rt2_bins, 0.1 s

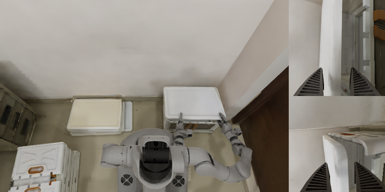R 442 -587 341, 93 13 -35, -36 4 -93, 63. L 437 -251 340, 91 -18 -38, -39 -3 -92, 67. Camera -176 36 1725, 51 2 -86, 2 -100 -2

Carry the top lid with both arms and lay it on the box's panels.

0 124 128 129 128 129 128 118 125 128 129 128 128 128 109
